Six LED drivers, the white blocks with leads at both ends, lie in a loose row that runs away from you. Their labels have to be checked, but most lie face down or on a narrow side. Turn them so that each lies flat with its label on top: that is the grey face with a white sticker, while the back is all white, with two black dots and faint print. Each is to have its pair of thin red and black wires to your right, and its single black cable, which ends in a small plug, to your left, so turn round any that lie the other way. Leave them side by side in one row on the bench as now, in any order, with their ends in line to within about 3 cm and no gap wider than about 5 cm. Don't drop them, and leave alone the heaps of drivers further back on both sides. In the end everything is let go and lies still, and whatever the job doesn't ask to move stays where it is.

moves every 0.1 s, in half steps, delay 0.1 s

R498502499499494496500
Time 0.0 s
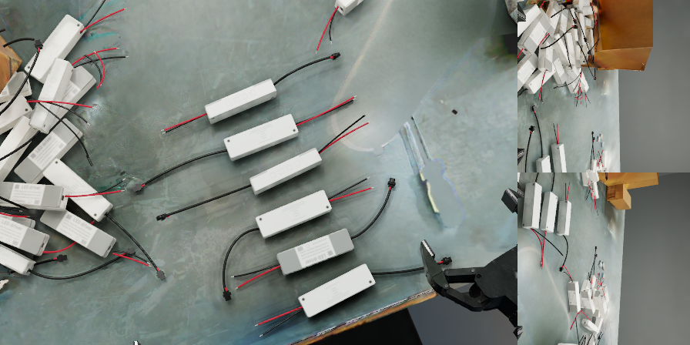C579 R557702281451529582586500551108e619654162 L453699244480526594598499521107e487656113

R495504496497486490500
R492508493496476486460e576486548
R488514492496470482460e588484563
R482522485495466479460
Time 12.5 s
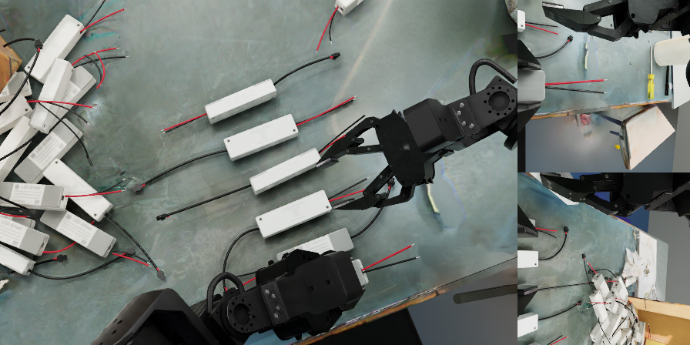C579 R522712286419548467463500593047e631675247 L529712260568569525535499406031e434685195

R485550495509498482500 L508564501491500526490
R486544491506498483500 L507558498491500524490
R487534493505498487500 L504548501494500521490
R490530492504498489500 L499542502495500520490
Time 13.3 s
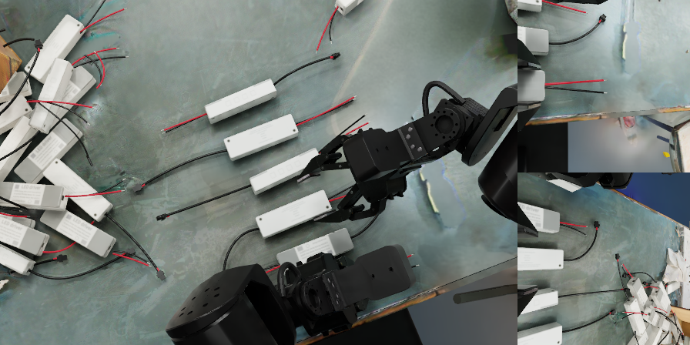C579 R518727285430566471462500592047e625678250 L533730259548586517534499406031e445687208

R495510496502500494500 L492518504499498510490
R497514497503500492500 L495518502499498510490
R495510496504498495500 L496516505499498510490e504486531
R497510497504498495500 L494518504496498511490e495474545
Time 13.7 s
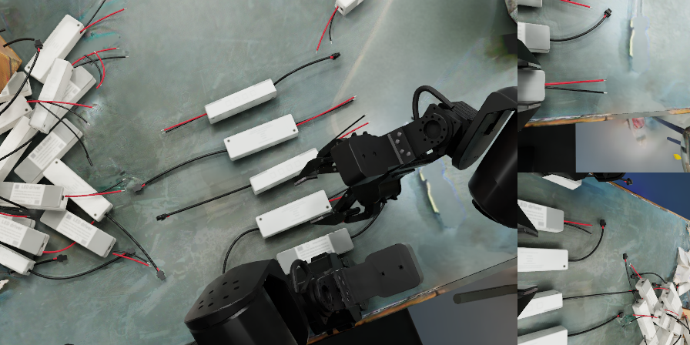C579 R517730285433569472462500593047e624678251 L534733258544589515534499406031e448687211

R497506497 L486508516501498509490
R497500497 L487504512
L492504504
L492502506
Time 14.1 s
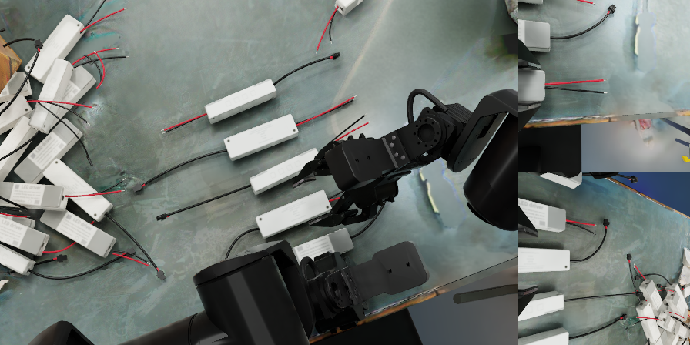C579 R517731284435571473462500592047e623679251 L533735259540590514534499406031e447684216

L492502506
L492502506
L492502504
L495502502
hold
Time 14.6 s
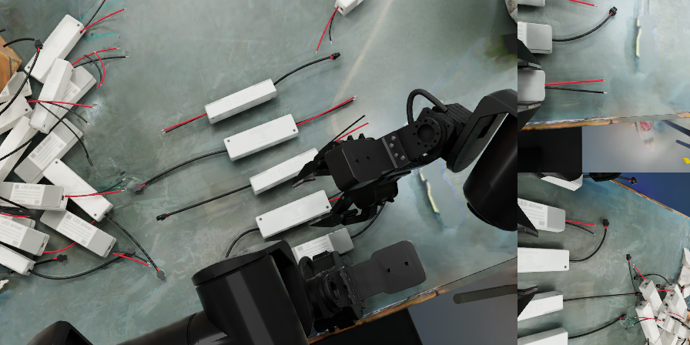C579 R517731284435571473462500592047e623679251 L533735259540590515535500406031e447684216

hold
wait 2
R501512498 L500512500
R501526498 L503522499
R501540496 L503532497
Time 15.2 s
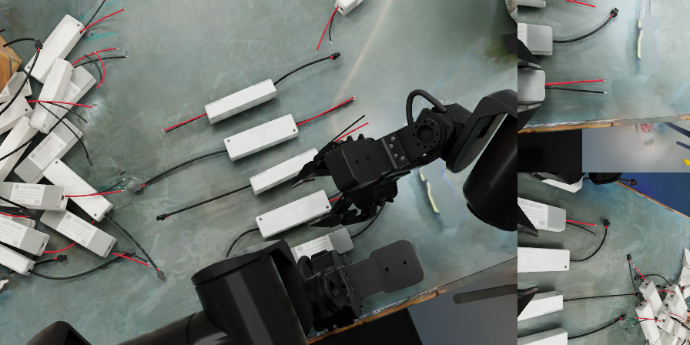C579 R517732284435571473461499592047e623679251 L532736260540591515535500406030e447684216

R501546496 L503536497
R501540496 L499530496e489490507
R501534498 L499518496e490488509
R500522500 L497508503500500500514
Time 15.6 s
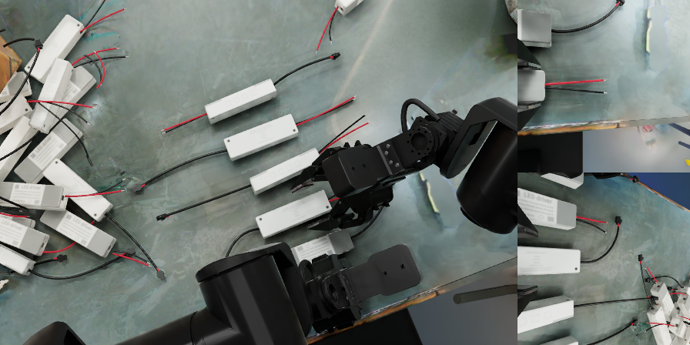C579 R517739284435571473461499592047e622681250 L533742259540591515535500406030e445683216

R500516500 L501504498498500499508
R500508500500500500460 L501498496498500499506
R500504500500500500460 L501492496
R500502500500500500465 L501476496503502499500e489486513
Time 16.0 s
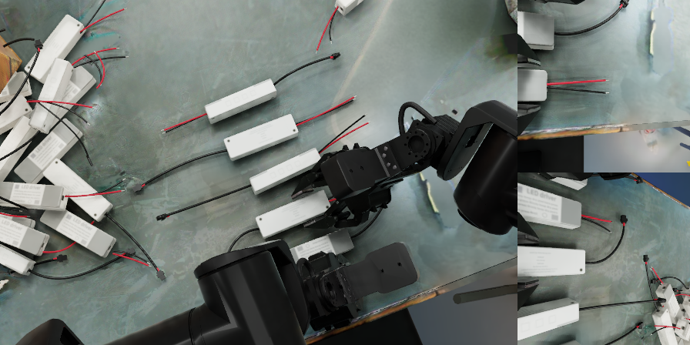C579 R517742284435571473461500592033e621681249 L532743259539591515535500406038e444682217

R500502500500500500471 L498462493507504498500e481480512
R500490500498500499471 L480452491520512497500
R502480501498500499471 L469450478528518493500
R499458502489504500490 L456450474530520494500
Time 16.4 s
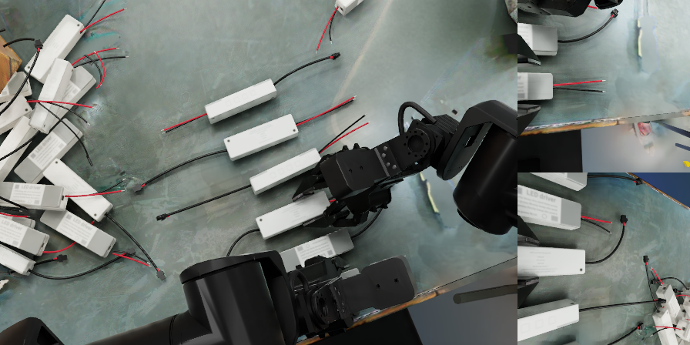C579 R517741284435571472461501592031e621681250 L530735258542588522531509405038e437677216

R499444504480510501490 L447448470530520494500
R494438504473514503490 L442448479532520494516
R495438502468514501490 L440450485530520494516
R493436502465514502490 L449450494530518494511
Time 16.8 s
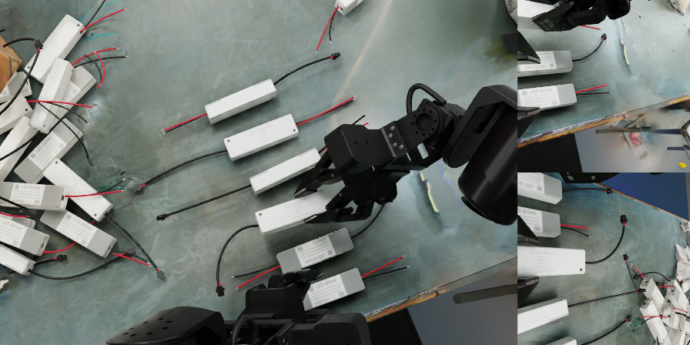C579 R517731283433566465468517593031e621681251 L519724256551578536519531407046e418663207

R490434503467516503490 L459452502530518494500
R491436501465516502490 L470452506530518494500
R490436499465514502490 L471454511529518496500
R491436501465514502490 L473458511530518494500
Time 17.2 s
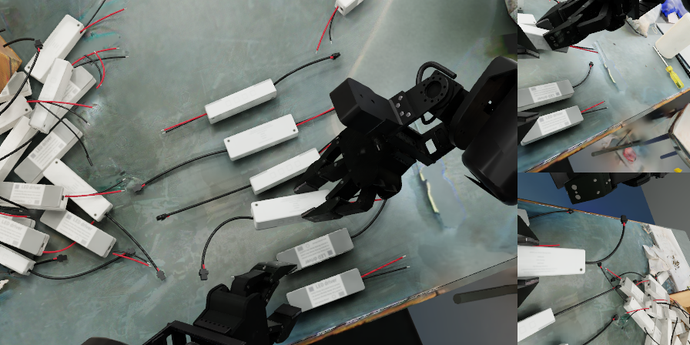C579 R516719282429555456478542588031e618682252 L511713257560566546509552415053e407650195

R491436501467514503490 L469462515530516494500
R491444501467516503490 L469478516529516496500
R491452501465516502490 L470490519529516496500
R492470499465516502490 L467502522530516494500
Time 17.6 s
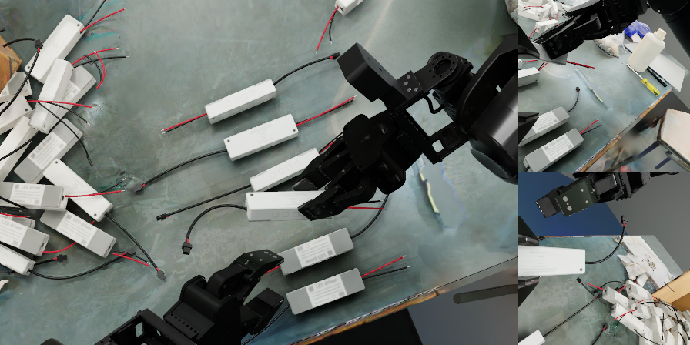C579 R514708281423542451486563576031e613684253 L506705261569551551501570429053e403643186

R491486501466516501490 L465504526530516494500
R492494497463516502490 L462508529529516496500
R492496497463516502490 L464504530529516496500
R494498498463516502490e477514487 L465502532532516494500
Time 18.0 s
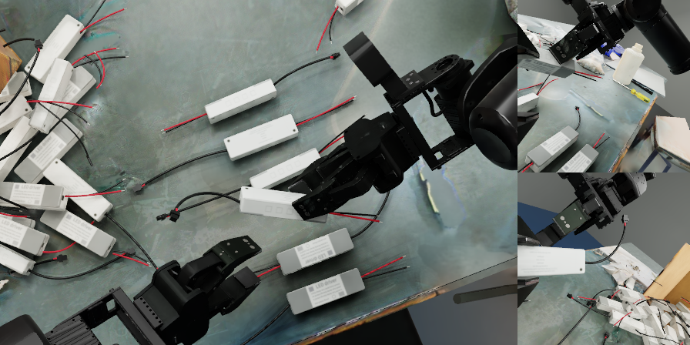C579 R512705280418529451494581559031e606688250 L500705265578535551497585447053e403643185

R494496500463516502490e477514487 L467502533532516494500
R496498501461516501490 L475504534530516494500e511524534
R494496498463516504490 L483500536532518494500e516528540
R499500502463516502490 L502502537530516494500
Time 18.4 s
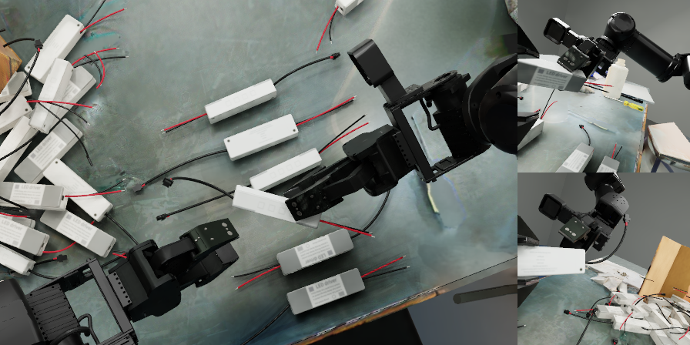C579 R510705279412516454498594535031e602691248 L494705271586519547496595470053e405646192

R500500500466514501490 L515502535527514495500
R502502501477510500490 L517502523518510496500
R501502503483508500490 L517500517514508496500
R499498502483506500490e513496498 L519500513511508498500
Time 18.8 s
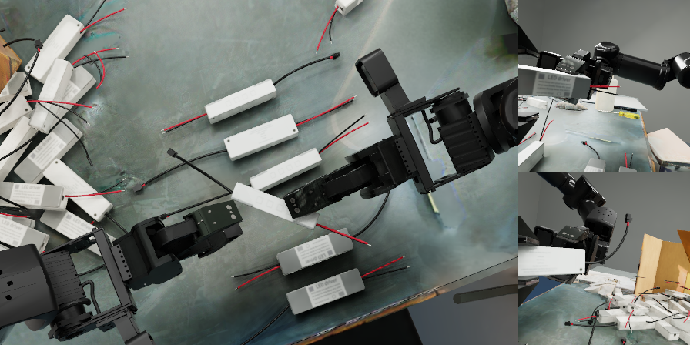C579 R510705279409507460500599516031e603691247 L496705277591508541497599487053e408650201

R500500500485506501490e519494500 L519500511511508498500
R503504499487504500490 L516500510511506498500
R501502496487504500490 L514500509510504497500
R501502498492504499490 L508500507505502498500
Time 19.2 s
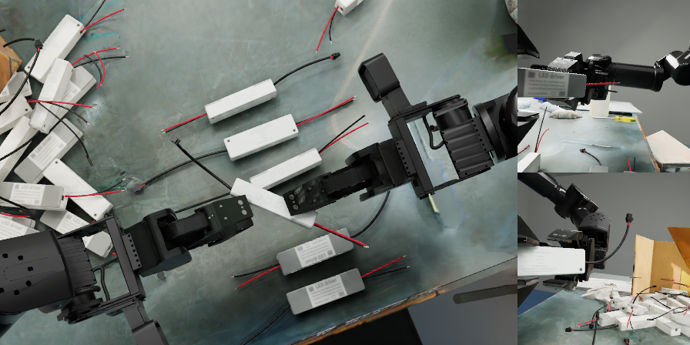C579 R510704279407503463500600506031e605690247 L500705279593503537498600496053e411652205

R500500500493504502490e533484508 L509500505504502499500
R501498503493504502490e540480514 L513498507507504498500
R505506493495500496490 L513498507505504498500
R501500496 L508500503500502500460
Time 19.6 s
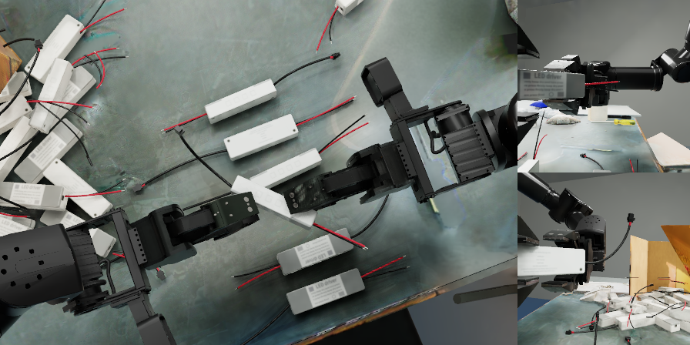C579 R510705279406501465500600501031e610688247 L501705281594501535499600500053e412653207

Re522484514 L504500499500500500460
Re521484514 L502498501500500500460
L503498499500500500470
L502500501500500500470
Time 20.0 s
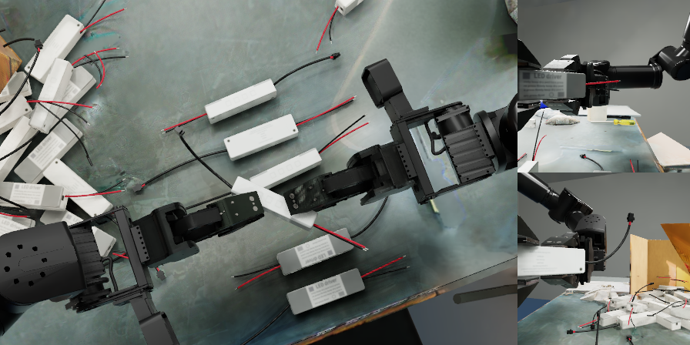C579 R510705279406501465501600500031e612687248 L502705281594501535499600500030e413654208

L502500501500500500470
hold
hold
hold
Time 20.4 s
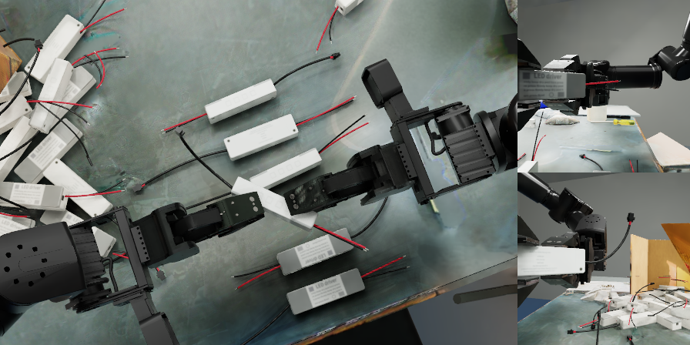C579 R510705279406501465501600500031e612687248 L502705281594501535499600500030e412654208

hold
hold
R498500499499500502518
R500500500499500502518
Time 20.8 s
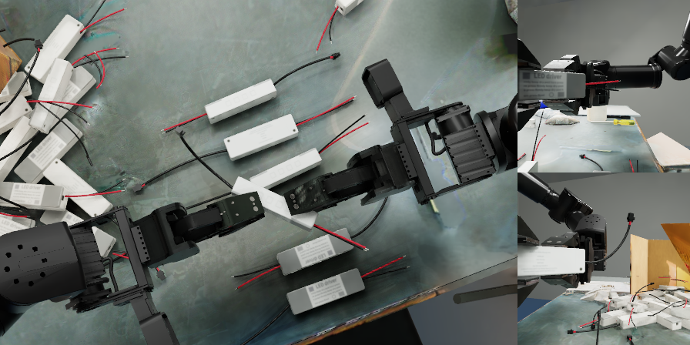C579 R510705279406501465501600500031e613686249 L502705281594501535499600500030e412654208

R509500503502498501515e520482516 L500500500498500499490
R520502509504498499505e529474521 L498500499496498499490
R542506519518494498500 L500500500483494500490
R556506526528488499500 L503500499472490501490
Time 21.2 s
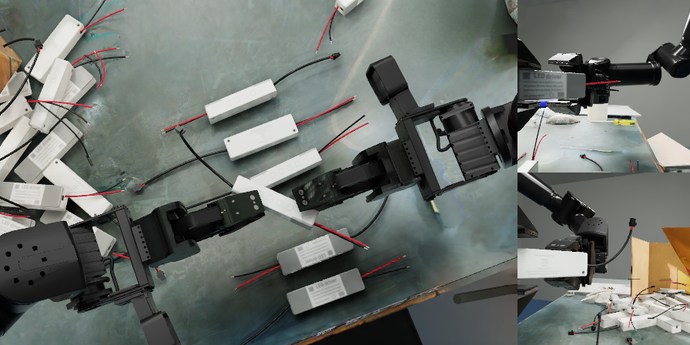C579 R513704280407500463499600503047e616683252 L502705281593502536499600497030e412654208

R555500543532488499500 L506498496468488499490
R546498548535488498500e528450546 L506500496468488501490
R527500544537486498500e517454547 L508500496466488501490
R512504538537484498500 L509498499466488501490
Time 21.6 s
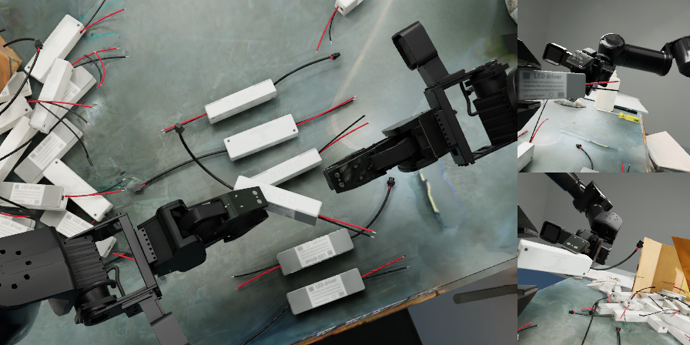C579 R523705288411510456498597526047e621675259 L503705282589512543500596474030e410652204

R501500534536484500491 L510500497466488501490
R499500533536484500491 L508498496467488499490
R501500526536484500494 L508498494466488501490
R503500522536486500500 L510498497466488501490e494500481
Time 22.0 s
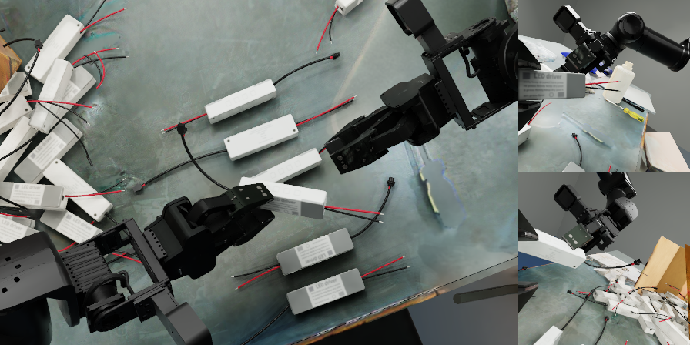C579 R523705294416522450494587549040e621670266 L504706282585524547503586450030e409651202

R503502520536486500500 L512498496468488499490e495502483
R504502518536484500500 L511498498468488499490
R507512517534484499500 L510510495466488501490
R506520519534486499500 L509518499466488501490
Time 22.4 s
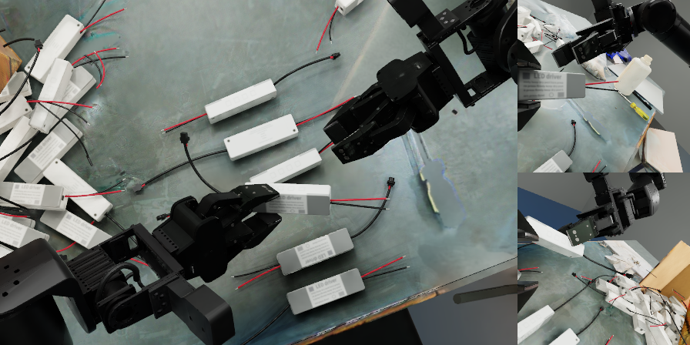C579 R524706299421535449487571569040e621667268 L506707282580537547508571430030e408651200

R503532516534486499500 L511530498466488501490
R499536515534484499500 L513536500468488501490
R491540507534484499500 L513540498468488499490
R483540507534484499500 L512542496467488499490e514522514
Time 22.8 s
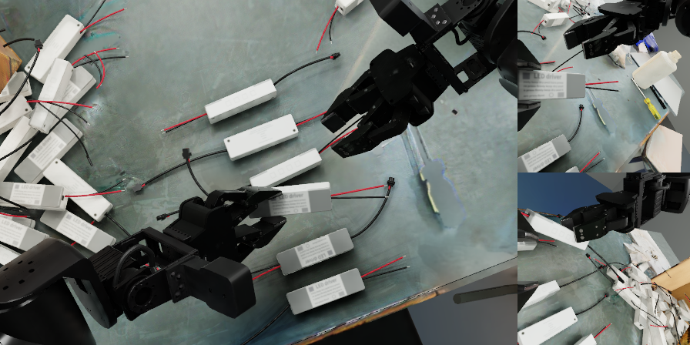C579 R524712302427548452479551583040e621666269 L507714282575550544515552416030e409652202

R477540498534484499500 L511544498464488500490
R474540495533486501500 L510542501466488501490
R476538489532484501500 L510540501470488502490
R482536485528486499500 L506536500472490501490
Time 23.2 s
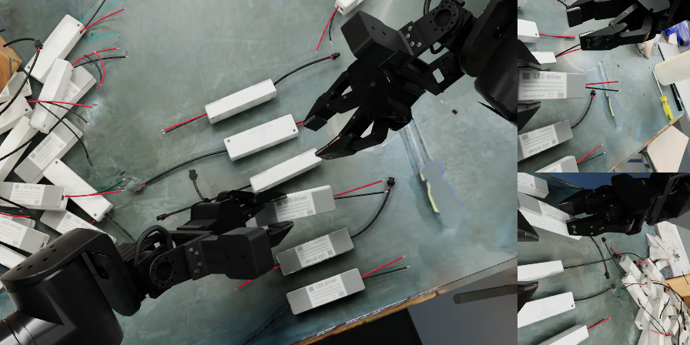C579 R519720302431559458469528591040e619668269 L509724282570561537524529407030e412655206

R487526489520490499500 L507526498479492499490
R491522490515492499500 L504520501483492500490
R491518495517492500500 L504518499483494500490
R494516494515492501500 L502516501485496499490
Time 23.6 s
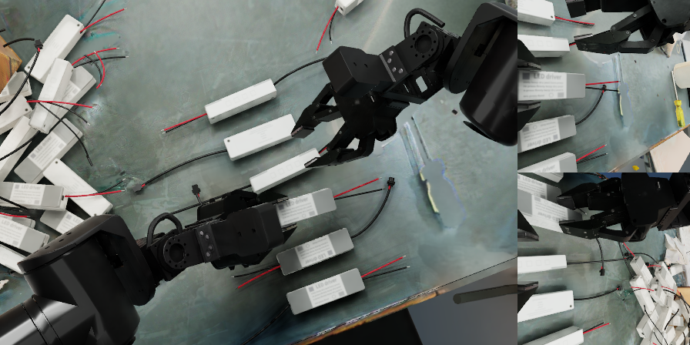C579 R516725301434566463463514592040e618669269 L510729281568566531529515406030e415657210

R494516494513494500500e497512490 L502514501487496500490
R496516494511494500500 L502514501487494500490
R494512494513494500500 L504512501485494499490e511514506
R496514499517494500500 L502514501485494501490
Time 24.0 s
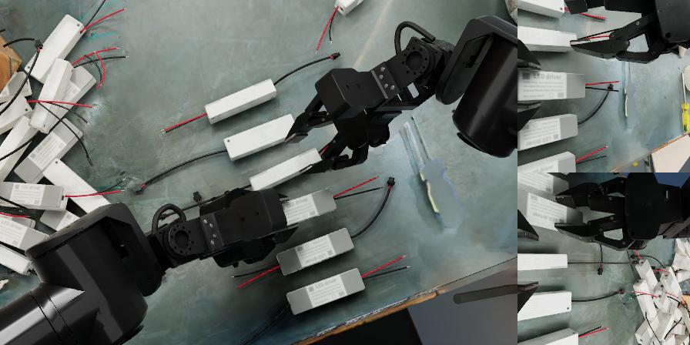C579 R514728300435569467459505591040e617671268 L511733281567569527533506406030e417658212

R499512496509494499500 L504506499490496499490
R503506497 L503500499
R504504501
hold
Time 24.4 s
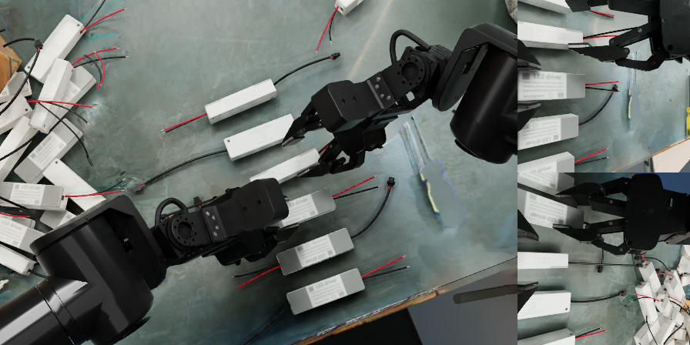C579 R514729299436570469456500590040e617671267 L511734281566571525535500406030e418660213

hold
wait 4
R501512498 L499512502
R501526498 L499524504
R502540494 L499534502
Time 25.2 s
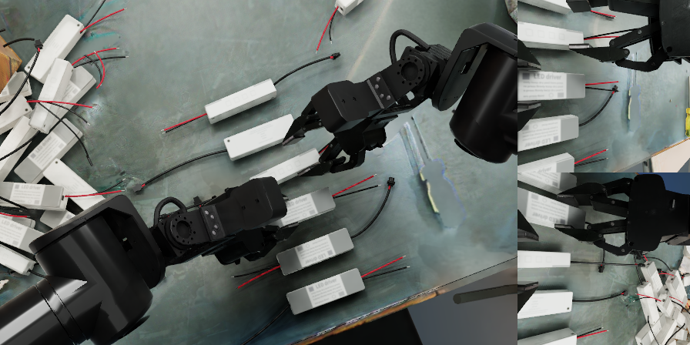C579 R514731300436571469456500590040e617671267 L511735282567570525535500406030e418660213

R502546494 L501540498
R503540497 L501532496
R503534497 L502520494
R500524500 L501510496500502500514
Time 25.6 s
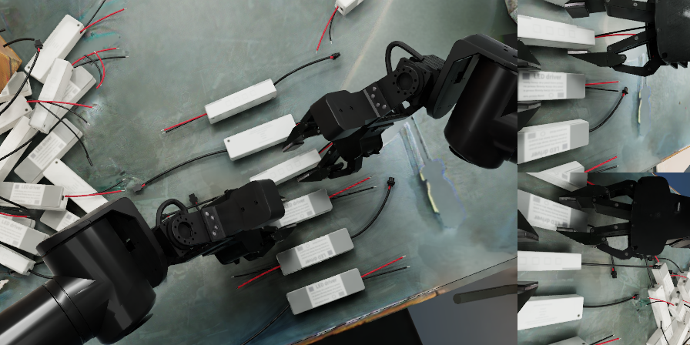C579 R514738299436571469456500590040e615674266 L510741282567570525535500406030e420663213

R499516497 L501508496499502502508
R500508500500500500461 L499504496499500502506
R500504500500500500461 L503496499
R501502498500500500474 L499478496498498499500
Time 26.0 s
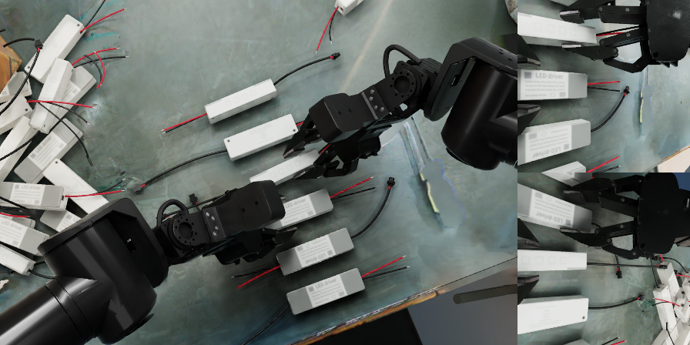C579 R514741300436571469456500590024e614675266 L510742282566571524535500406038e420663213

R501502498500500500480 L496462494497496497500
R501492498500500500480 L484444490492492493500
R501480498500500500480 L476436483485486488500
R500482500 L480452491490490492500e480490472
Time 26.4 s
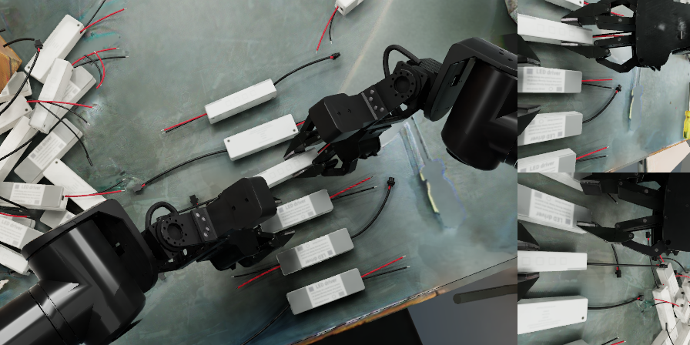C579 R514740299437571469456500590021e614674266 L509734279568569523539492408038e417660210

R499464502508496507490 L474450491490488492500e479488465
R497446501515490512490 L465434479484484486500
R494436500520484516490 L451428489484482486516
R492438499523482519490 L449430499484482486516
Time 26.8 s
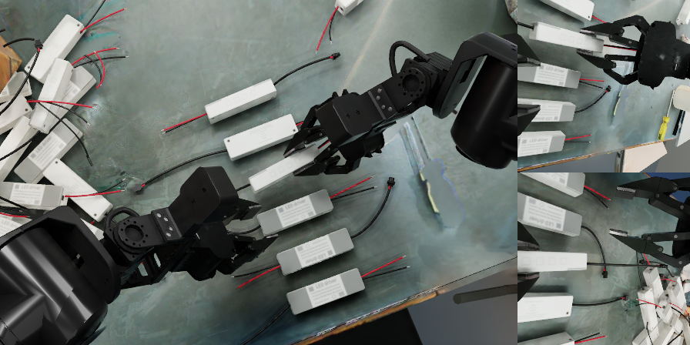C579 R513732299434569470451491587021e617672266 L502722276572565523548478415040e411656203

R487442502524482521490 L455448512482482485511
R485448499524482521490 L463468521482482485500
R482466496522482521490 L467488528481480487500
R482482498522482521490e489514494 L470498532481480487500
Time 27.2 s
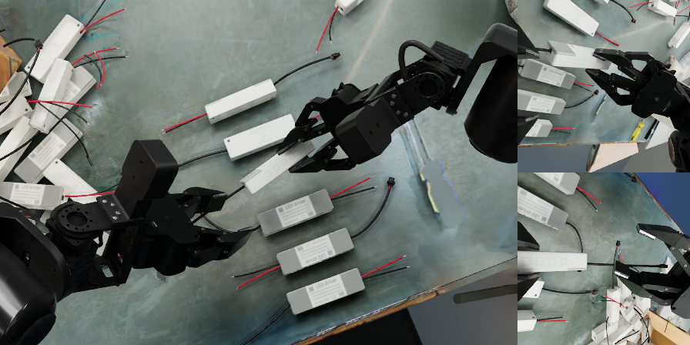C579 R510721298428564472443469576021e620670266 L494712278576560524555460426053e408651199

R482494498523482519490e482518496 L480504533481482487500
R480498497522482521490 L487510531479482486500
R482500498522482521490 L504518531480482484500
R485500499519484517490 L515524529483484488500
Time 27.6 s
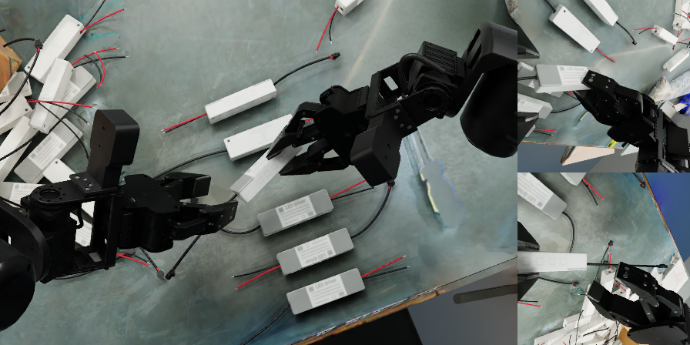C579 R506720297423557472439448560021e617673266 L491713285579555527559444441053e410653201

R490498499513490511490 L517520519488490492500
R493498502512492508490 L514516514489492494500e516526510
R494498500511492510490 L516516510491492495500e515526505
R496498501507494509490 L518512509492492493500
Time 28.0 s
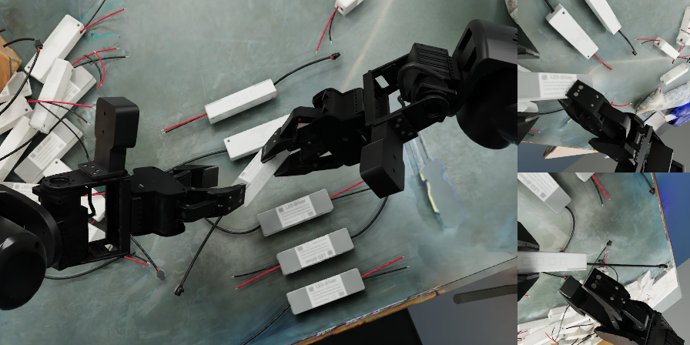C579 R505720296420553471440437549021e614674267 L494716289580552529559436451053e413657204

R497498501506494506490 L513510507493494495500
R495498502507494505490 L510510508495494496500
R496498501505496504490 L509508505495496496500
R497498501505498504490 L509508503
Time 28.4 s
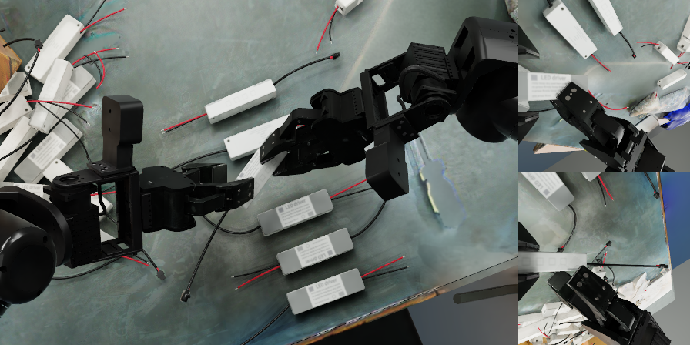C579 R504720296420551470441432543021e612674268 L496718290581550530559431457053e415660205

R497500501505498504490 L511508504496498499500
L510508501
R499496502 L506506500498498499460
R499496502 L503502499498500499460
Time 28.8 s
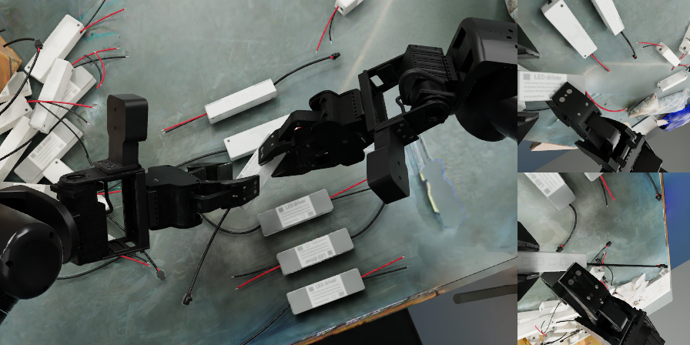C579 R504720296419551470441430540021e611675268 L497719291581550530559430459047e416661206

R499496502 L503502499498500499460
R499496502 L502502501500500500470
R499496502 L502502501500500500470
R499496502 L501502498500500500470
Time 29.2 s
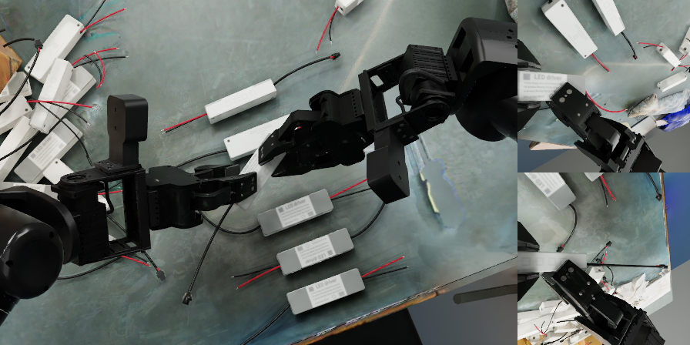C579 R504720296419551470441430540021e611675268 L498719291581550530558429460030e416661206

L501502498
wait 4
R500498500499498502518
R500498500499498502518
R507494505500502500515 L501502498501502503490
R519496507499502497500
R539486516489508490500 L504498501510510508490
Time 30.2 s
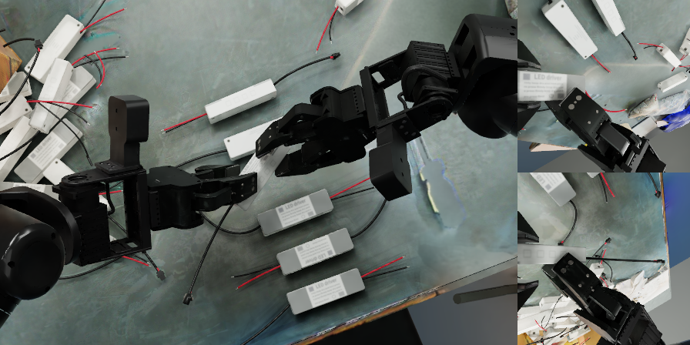C579 R504718297418550471442429541037e612674268 L498720291581550530559430459030e416661206

R553478525483514483500 L506498502519518513490
R550476537481518483500 L511496504522520516490
R545484540479520482500 L514494507522520516490
R526494541477520481500 L516492508524522515490
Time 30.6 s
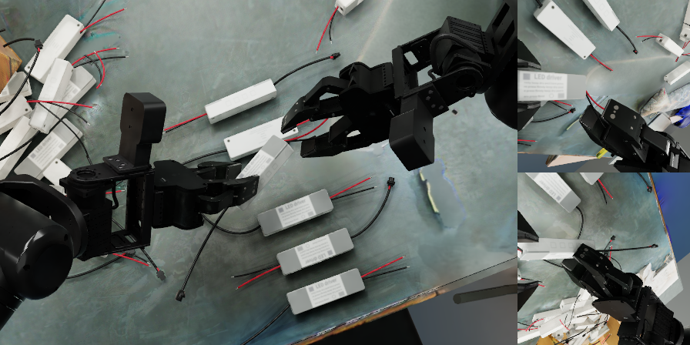C579 R513713304420554473441441556038e619669268 L498721291579555528560442445030e416660208

R511502542480518480500 L516492508524522517490
R494510536479518482510 L519496507522522516490
R484516528479518482510 L520498509524522517490
R478534515477518481507 L518512509524522517490
